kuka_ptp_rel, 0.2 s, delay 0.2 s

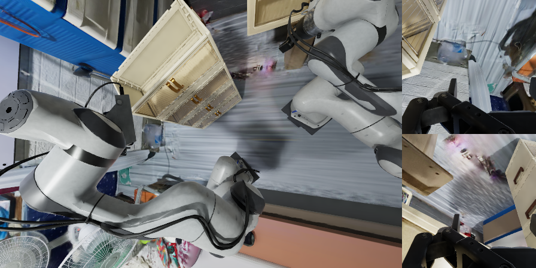R joints -6 -89 -8 -167 -5 106 -10, 242 -357 683, 46 -1 -89, -1 100 -1, 88. L joints 25 -35 -17 -95 8 79 -48, 346 356 973, 22 35 -91, -86 51 -1, 88. Camera 5 21 1372, 30 25 -92, -63 -67 -39

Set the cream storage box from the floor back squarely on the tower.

L: PTP_REL {A1 0.11, A2 -0.09, A3 -0.04, A4 -0.11, A5 -0.09, A6 0.07, A7 0.04}
L: GRIP(87.3)
